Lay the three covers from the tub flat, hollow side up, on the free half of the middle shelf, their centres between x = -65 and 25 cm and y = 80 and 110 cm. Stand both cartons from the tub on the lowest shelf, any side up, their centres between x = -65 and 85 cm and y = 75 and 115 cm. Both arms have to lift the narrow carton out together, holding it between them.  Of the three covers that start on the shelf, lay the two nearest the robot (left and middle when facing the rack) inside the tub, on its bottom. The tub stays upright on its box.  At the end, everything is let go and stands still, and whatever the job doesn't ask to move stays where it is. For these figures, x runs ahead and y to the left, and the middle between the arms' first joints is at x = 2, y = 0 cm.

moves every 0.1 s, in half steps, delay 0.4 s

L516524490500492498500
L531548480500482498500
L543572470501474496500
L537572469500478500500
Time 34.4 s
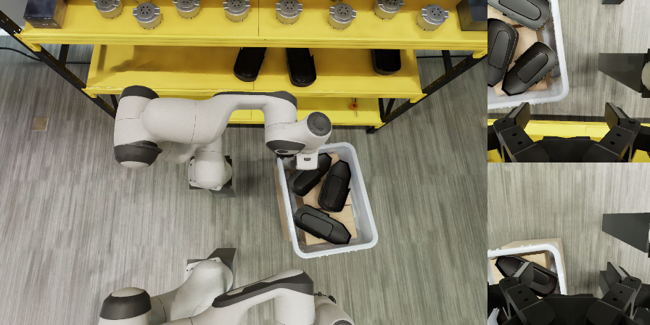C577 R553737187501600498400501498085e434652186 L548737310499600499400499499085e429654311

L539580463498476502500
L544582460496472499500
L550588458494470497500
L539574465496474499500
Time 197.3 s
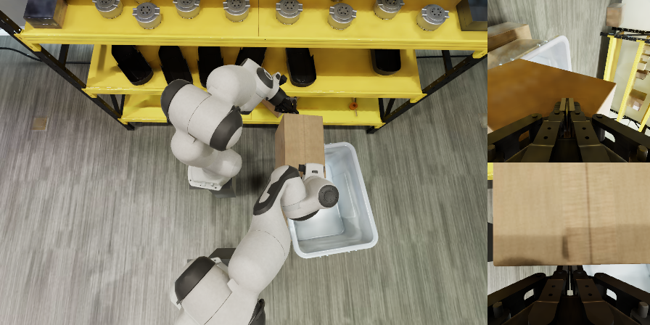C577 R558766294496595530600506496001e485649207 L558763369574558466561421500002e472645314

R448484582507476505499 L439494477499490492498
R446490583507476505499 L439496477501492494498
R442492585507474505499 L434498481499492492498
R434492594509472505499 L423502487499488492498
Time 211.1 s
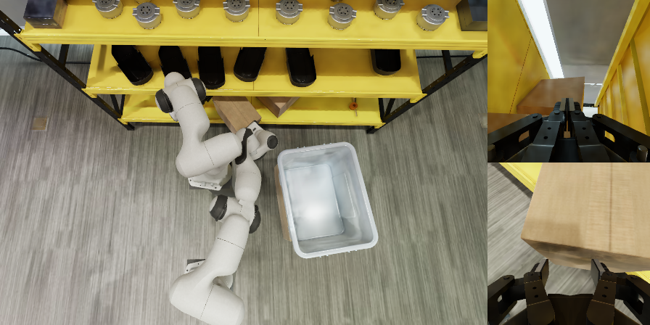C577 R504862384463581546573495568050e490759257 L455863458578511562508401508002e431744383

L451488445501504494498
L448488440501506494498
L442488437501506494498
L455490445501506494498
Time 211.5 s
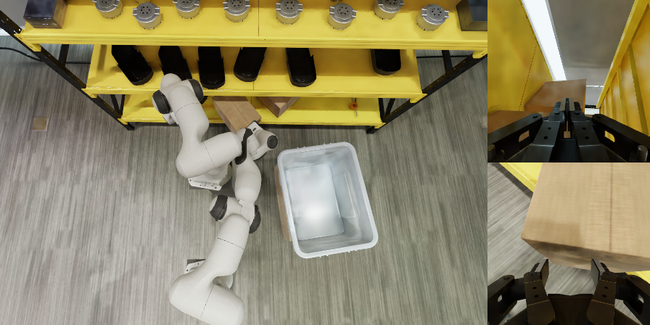C577 R504862384463581546573495568050e490759257 L445863454577512563509401508002e428744381

L484502443488502486498e461496474
L514514443475498478498e472492482
L538522441463496473498
L551526440457494472498
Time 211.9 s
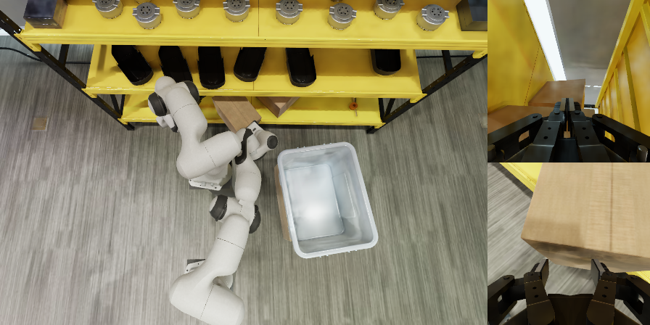C577 R504862384463581546573495568050e490760257 L435862447577512563509401508002e424744379

L555526439455494472514
L553522441453492471506
L551518440453492471520
L550516442453492471509
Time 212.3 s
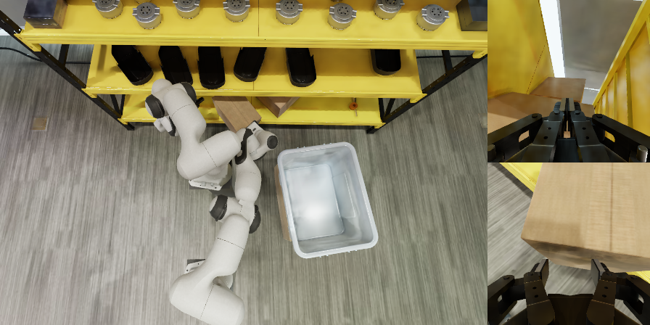C577 R504862384463581546573495568050e490760257 L434864441576513564499402521002e421744377

L550514442453492471529
L552514443453492473516
L554512443453492473529
L554512443453492473516e492476499
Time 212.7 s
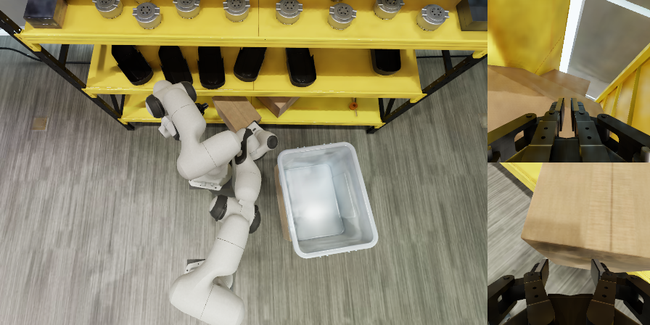C577 R504862384463581546573495568050e490760257 L440870433575517564484411543016e422743377

L554510443451490473529e490476499
L555506441453490471517
L557502441453490471529
L557500439453492471516
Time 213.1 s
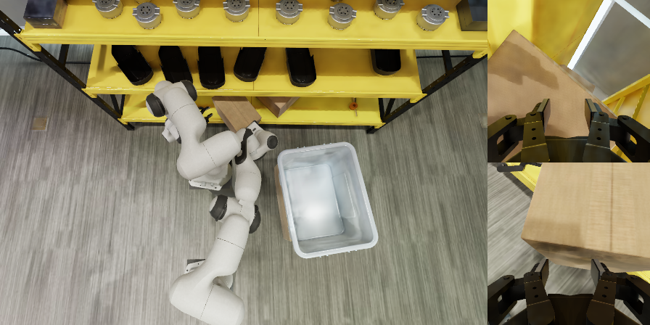C577 R504862384463581545573495568050e490760257 L446874424575523562471427562047e422742378

L559498441453492471513
L560496444455492472500
L550490460469496479500
L549490464470498482500
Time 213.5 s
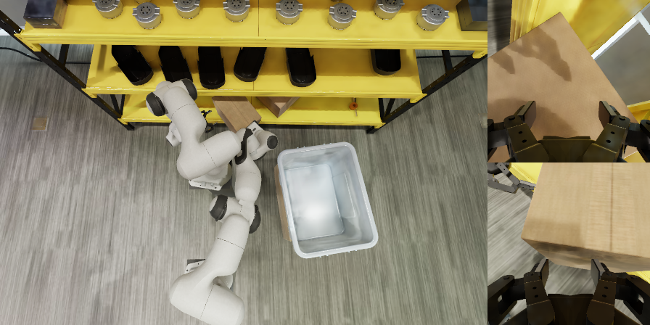C577 R504862384463581546573495568050e490760257 L452878416574528561458449575078e423741379

L547488468472498484500
L547490470474498484500
L541488477480500487500
L539488481484500488500
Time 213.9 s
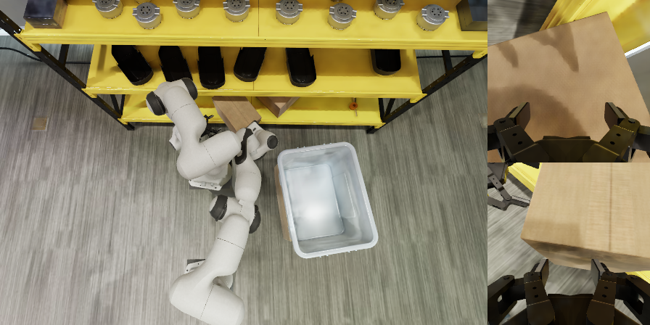C577 R504862384463581546573495568050e490760257 L458879408575532558449472581084e424740379

L535488483485500490500
L532488484485500490500
L534488485487500490500
L534488485487500490500
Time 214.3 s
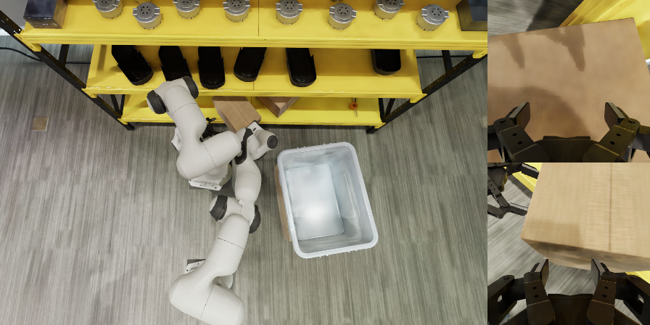C577 R504862384463581546573495568050e490760257 L461880404576534556446486583084e425739380

L534490485487502490500
L530490488491502493500
L527488494495502495500
L523488497
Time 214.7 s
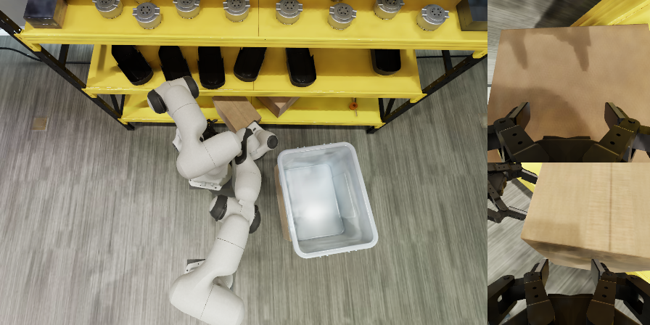C577 R504862384463581546573495568050e490760257 L464880402576535554444494583084e425739380

L520486499
L520486499
L520486499
L518488500
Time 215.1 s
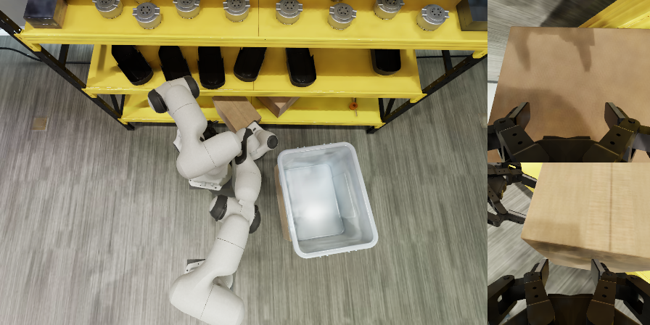C577 R504862384463581546573495568050e490760257 L465880401577535553443499582084e426739381

L510490499
L504494499
L499498496
L497500495
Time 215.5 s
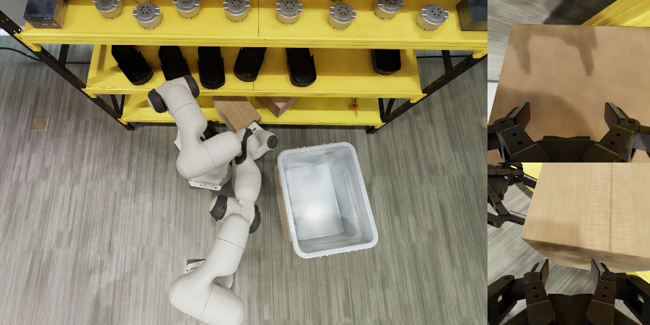C577 R504862384463581546573494568050e490760257 L467879401577535553443500582084e426738381

L497500495
L496500497
hold
hold
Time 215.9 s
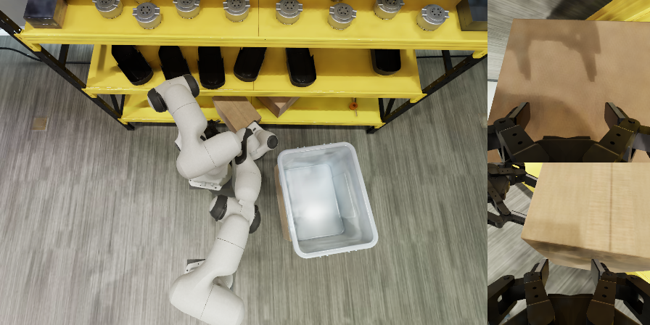C577 R504862384463581546573494568050e490760257 L468878401578535552444501583084e426737381

hold
hold
L504502503
hold
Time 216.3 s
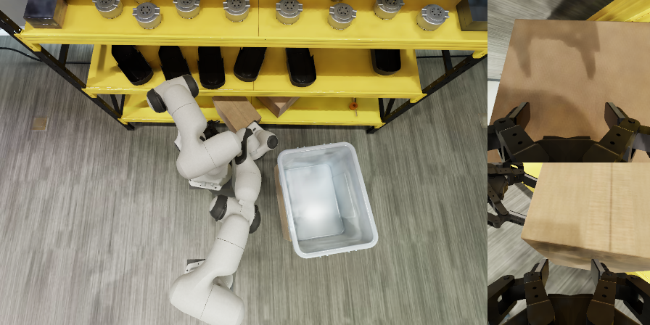C577 R504862384463581546573494568050e490760257 L467878400578535552444501583084e425737381

hold
hold
hold
hold
L519504511
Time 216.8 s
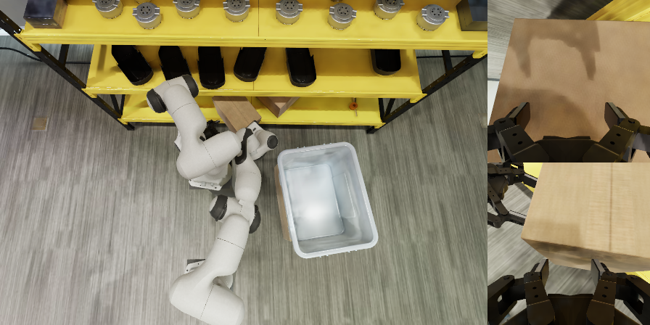C577 R504862384463581546573494568050e490760257 L468878400578535552444501583084e425737381

L537506521
L558508534502498498500
L570510546502494498500
L575512557504486499500
L574518561505478497500
L566520550505480497500
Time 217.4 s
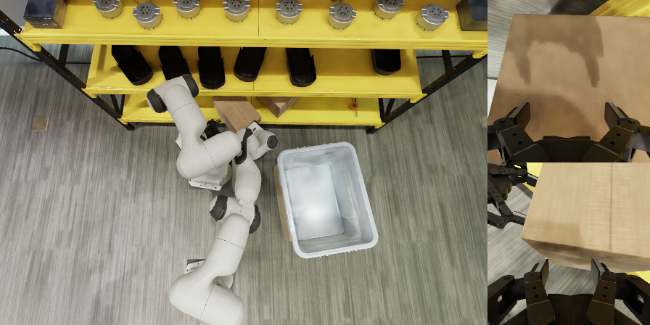C577 R504862384463581546573494568050e490760257 L471878402578533552444501583084e425737381

L564524551505478497500
L560526559505474497500
L560524565505472497500
R510480485 L561524573507472495500
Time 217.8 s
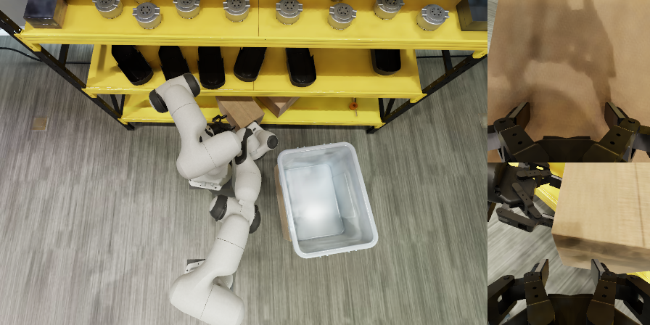C577 R504862384463581546573494568050e490760257 L481876410577529557440501580084e427738382

R520458472 L560524577507470495500e541548508
R532436470e569346524 L553524572507472495500e545548508
R543392470 L547524569506474497500
R547362468 L545522567506476497500
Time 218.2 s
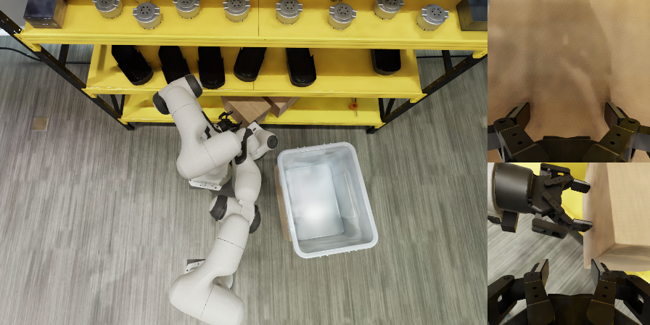C577 R503862384463581545573495568050e491759258 L491876418572524566432501574084e429742382

R541362469 L536520558506478497500
R536364459 L525518540504484499500
R533370450 L511520522502488500500e545520512
R531376448e565342469 L503518510502490500500e544512514
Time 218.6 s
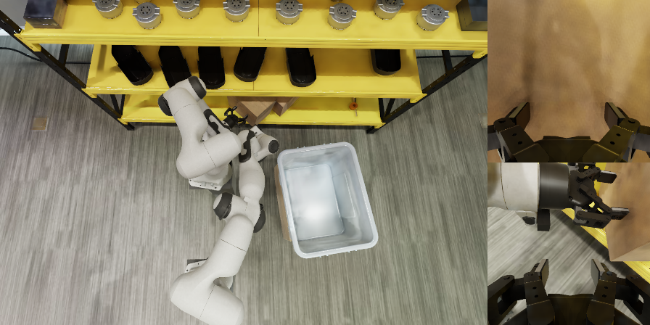C577 R506863379462580546573495568050e496750259 L499876428564520574424501565084e433747383

R528394455e555370467 L501518506500492502500
R526400457 L501518504
R528410461499500494500 L501516504
R527418465499500492500 L501514504
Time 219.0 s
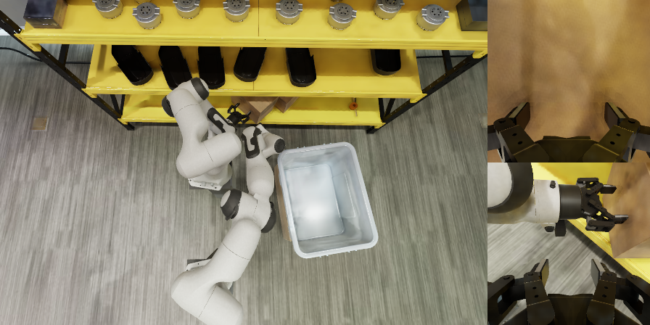C577 R510850376461580546573496568050e504732259 L502877434560517578421501561084e435750383

R524422469499498490500 L502510502e537502513
R524428473501498490500 L502508500e535500511
R523432477501498490500e526432469 L502504500
R525436479501500490500e526438469 L502502498
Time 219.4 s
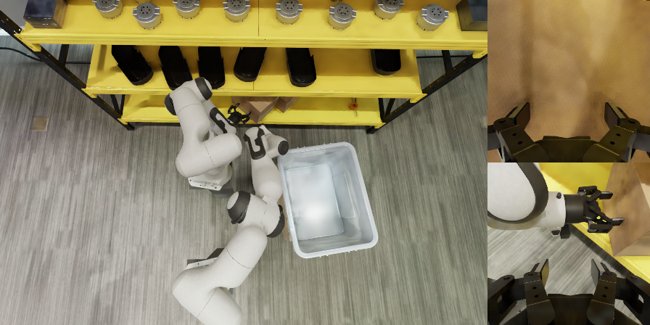C577 R511841371460579546574498568050e510721256 L502878434558517579419500559084e439750384

R527438480501500490500
R529440480499502492500 L496498499
R527440480499502492500 L496498497e513496506
R525444483499502492500 L496498497e513496506
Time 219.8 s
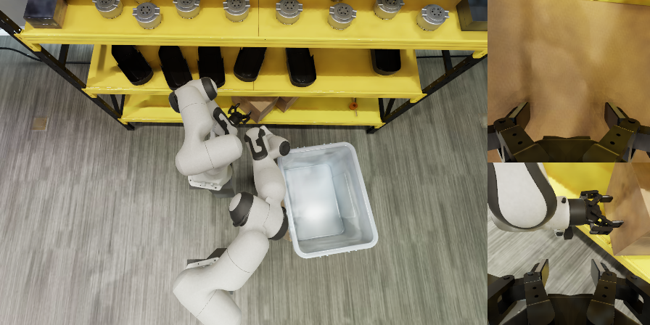C577 R512837369460579546573498568050e512716254 L503879435558518580419500559084e443750386

R522448487499502492500 L496498497
R522452489497502490500 L501498496
R522456489497502490500 L498496498
R521458491497502490500 L498496498
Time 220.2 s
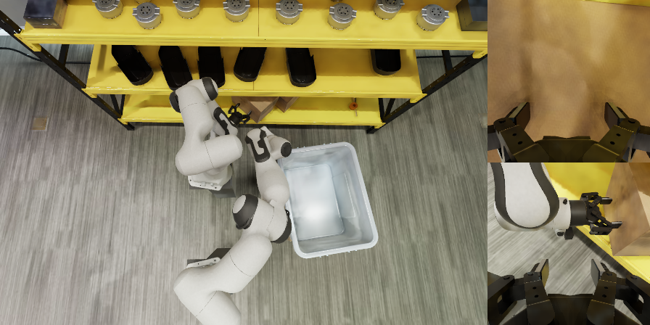C577 R513834367459579546573497569050e514714252 L503879435558518580419500558084e444750386

R521458491499502490500 L498496498
R519460491499502492500 L498496498
R514468490 L500496498
R507478493 L500496498
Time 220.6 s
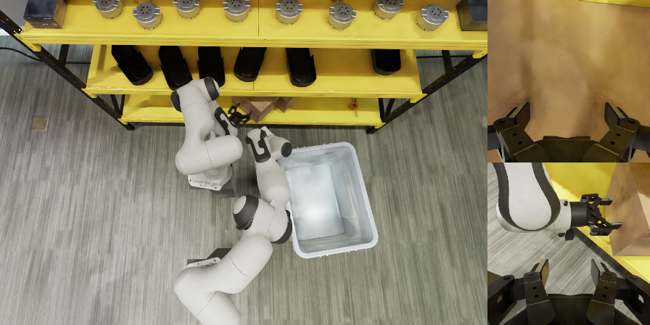C577 R513833367459579546573497569050e515712252 L503879435558517580419500558084e445750386

R503490496 L500496500
L500496500
R497506504 L500496500
R499508506
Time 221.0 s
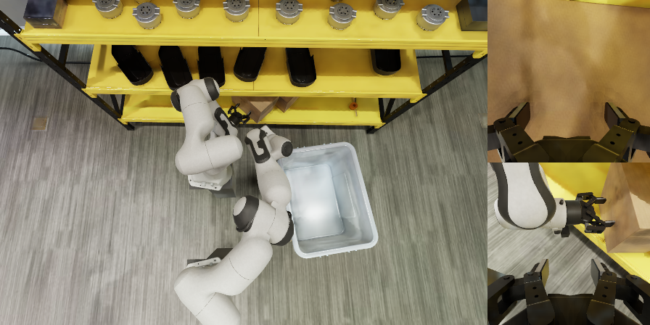C577 R515829366463581546573495568050e515708250 L502879435558517580419500558084e445750386

R501506506
R501506508
R501506508
R501506508
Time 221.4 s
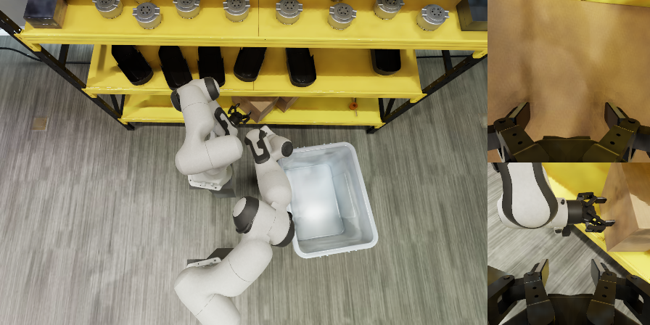C577 R515827365463581546573495568050e515706250 L502879435558517580419500559084e446750387

R501506508
R501506508
R514494484498502502500 L495500493
R530484458494502503500 L492496485
R541472435489504505500 L487494478
R538468431489502505500 L489492480
R534458414487500506500 L478488469e496490501
R530448403485500506500 L470484457e490488501
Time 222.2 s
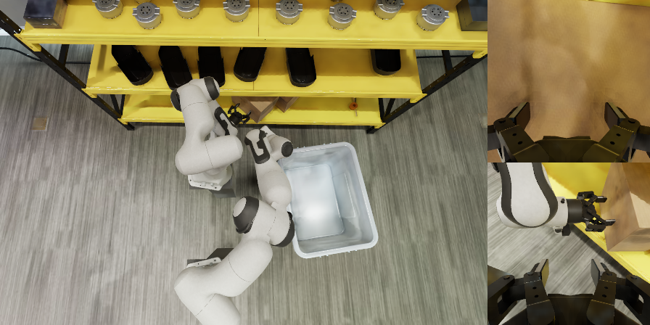C577 R516828365463581546573495568050e516706249 L502879434558518580419500559084e445749387

R529444393483500506500 L461482444
R519450404485498506500e514420445 L468484451
R520448402483500506500e512420443 L482468457505510507500
R520448398483500506500 L495450461508518513500
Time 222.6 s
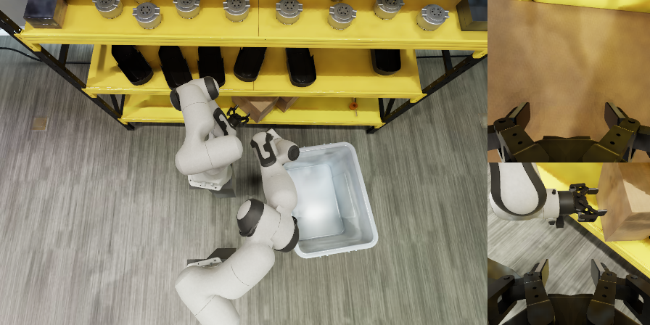C577 R523826359464582545575498566050e518703246 L500879431557518580419501558084e445748387

R523446392483500506500 L503434462510526517500
R515452407487500506500 L509438465510524516500
R515450403485500506500 L509436463510526517500
R516450399485500506500 L512436459509528519500
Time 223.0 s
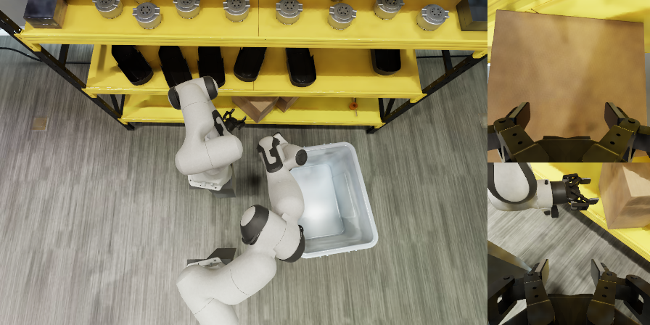C577 R529821348463584541576502565050e521696240 L494877424557519580419500558084e444746387

R521448392483500506500 L513434453509532521500
R517454403485500504500 L512446457508528517500
R518452400486502502500 L510446459507528519500
R518450398484502502500 L510446457507530521500
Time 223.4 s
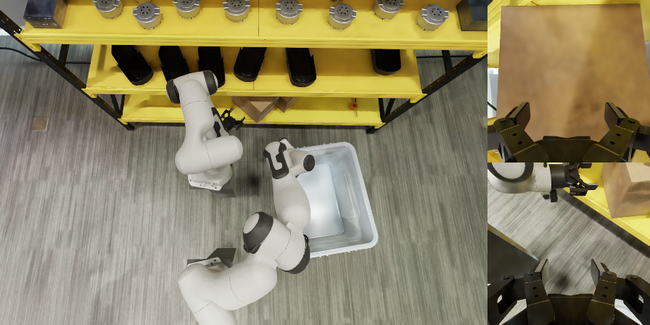C577 R534817338462585537577507563050e522689234 L493870421562522576424491564084e444737389

R519448390483502504500 L510442455507532523500
R513452403485500504500 L512450459505528519500
R516450399486502502500 L511448461505530519500
R515450395486502502500 L511446461507532519500
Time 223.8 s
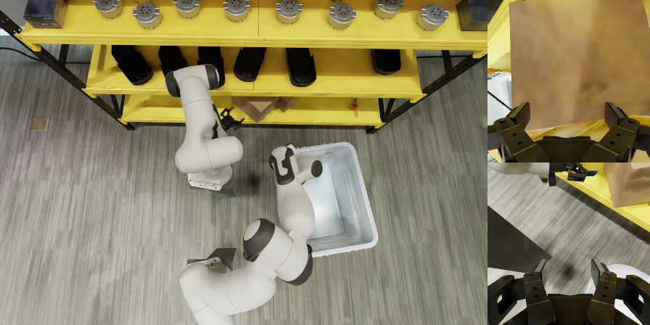C577 R539812328462586534578510562050e522683229 L493862417567525570432483571084e447727390

R515448389484504502500 L510444459509534521500
R509454402486502502500 L509454463507530519500
R510450400486504502500e469442449 L509452465507530519500
R508448396486504502500 L509450465507532521500
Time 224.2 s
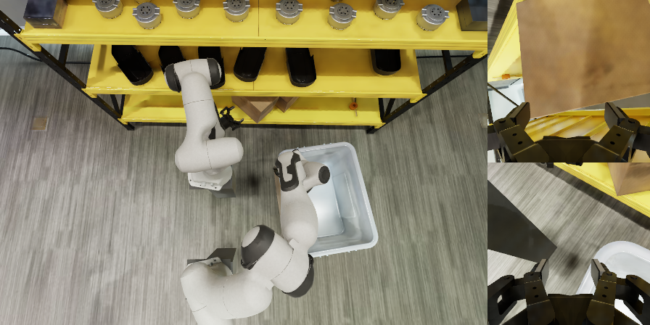C577 R544808318462587530579514560050e521677224 L493854413571530564441476577084e450716390

R511446389484506502500 L509446463507534523500
R503452404488504502500 L507456467505530519500
R502450401488504500500 L508452469505530519500
R502448399486506498500 L508452471507532519500
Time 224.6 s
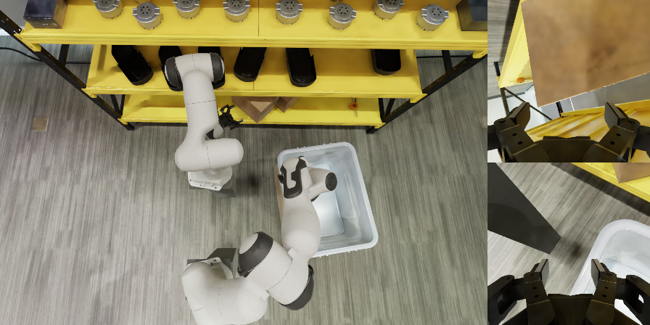C577 R549803307463589526580516558050e519671219 L493847410574535557452469582084e454706389

R503446389484506498500 L508450469507534521500
R499452403486506498500 L506458473507530519500
R498450399488506498500 L506456475507532521500
R498448397488506498500 L506454475507534521500
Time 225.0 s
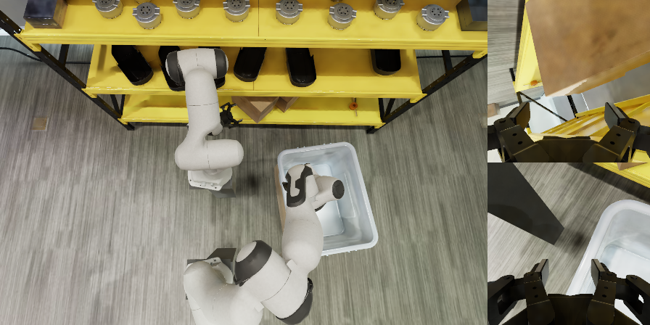C577 R554798297464590524582518554050e516666213 L494840408577541550464464586084e458696386

R499446389486506498500 L505452477507536523500
R495452402488506500500 L503460480507530519500
R496450400488508498500 L505460480507530519500
R496450398488508498500 L505460480507532521500
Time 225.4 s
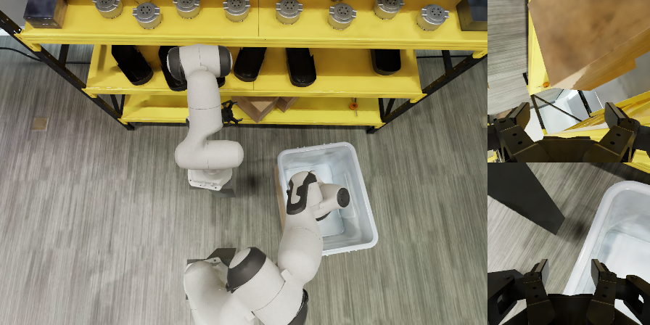C577 R557793286467592521584519551050e511661209 L495834407578546542476459588084e462686382

R497448391488508498500 L503458480507534523500
R493454406490506499500 L500464482507530521500
R491452404490508499500 L502462486507530521491
R491450402490508499500 L502462486507530523491
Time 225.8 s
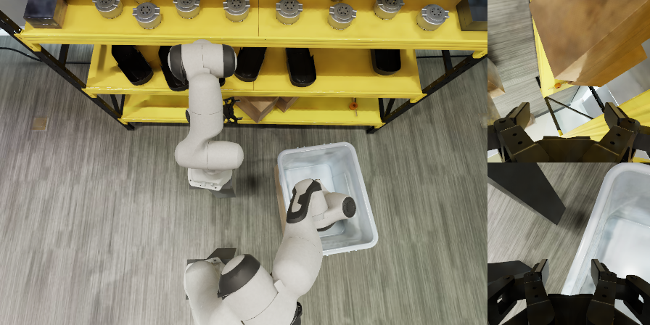C577 R561788275470594517586519548050e506657205 L497827406578552535490456589084e466677376

R492448394490508499500 L502460486507532525493
R489454408492508499500 L499466490505528521500
R487452405492508499500 L501464492505528521495
R487452403492508497500 L499464492505528521495
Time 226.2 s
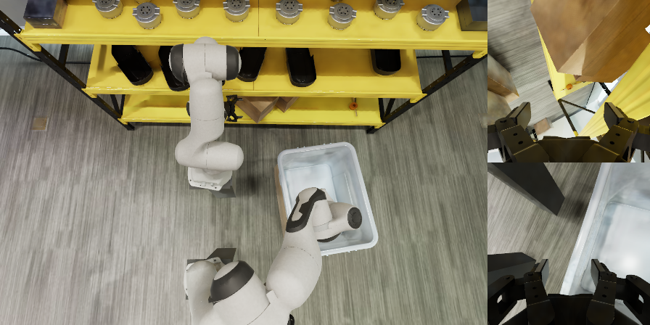C577 R565783264473595515588519544050e501654202 L498822405576558529504452588079e470669369

R488448397492508497500 L501462494505530525495
R484454411494506497500 L499468496505526521500
R482454409494506497500 L500468498505526521494
R483452407494506497500 L502468498507528523495
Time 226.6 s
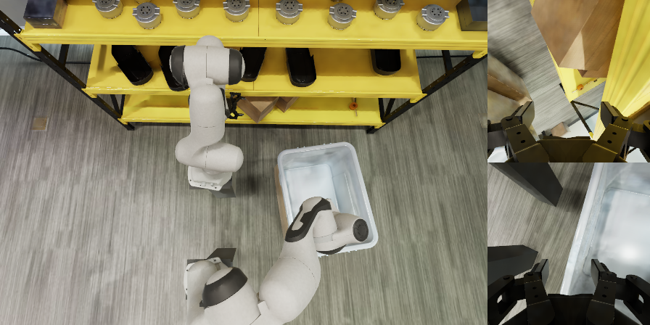C577 R568778253476596513590518539050e496651198 L500816405573565523517451585073e472663362

R484450399494506497500 L502466498507530525500
R480456412496504499500 L502472500507526523500
R480456412496504497500 L504470503507526523495
R478456410496504497500 L504470503509528525495
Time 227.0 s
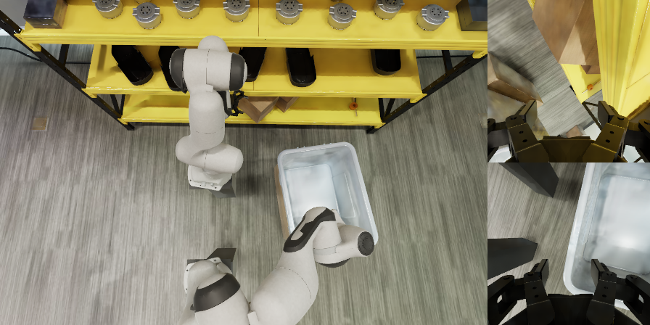C577 R571773242479597511593516534050e491648195 L502811405569570517530451582067e474658355

R479452402497506495500 L503468505510530528495
R477458416 L503472506509526523500
R476456414496504497500 L503472506509526523494
R476456412496504497500 L503472508511528524495
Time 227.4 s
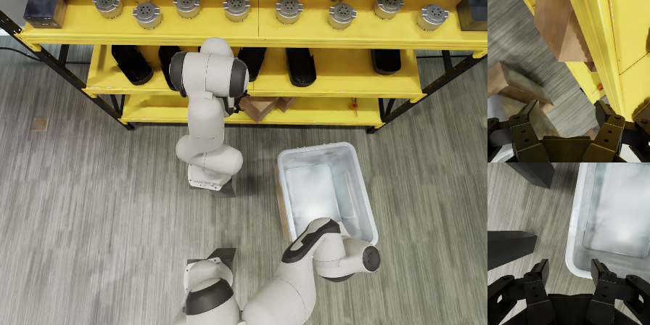C577 R574768230483598508594514530050e485647193 L503807405564576513542452577062e475655349

R479454406497504495500 L503472510512528528495
R474460422 L501476510511524524500
R473460420498504498500 L504476513513524524494
R473458418498504498500 L504476513515526524495
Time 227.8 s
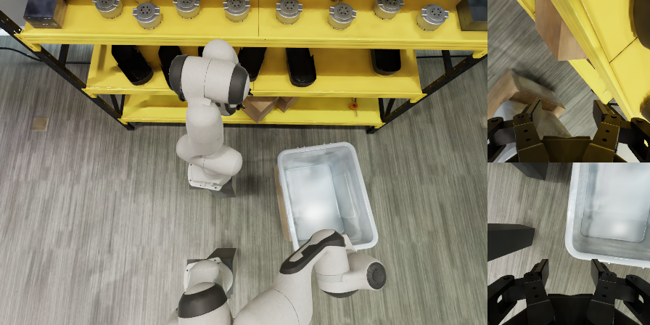C577 R576762219487599507596511525050e480646190 L506803405558581510554454570057e476652343

R476454410497506495500 L504474515517528527500
R474462426 L502478514513524524500
R472460423499504496500 L504478517515524524495
R473458421499504496500 L503478519517526525495
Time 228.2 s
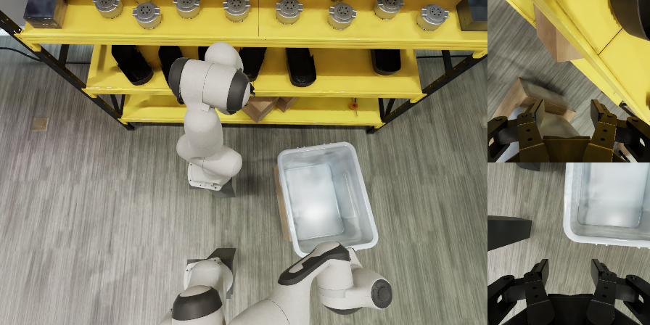C577 R579757208491599505597508521050e476645189 L508799406551586508564456563051e476650339

R476456414499504496500 L507478521518528527495
R472462427 L505480519517524523500
R474460428500504498500 L509480521519524523500
R476458426498504498500 L509478523521526525500
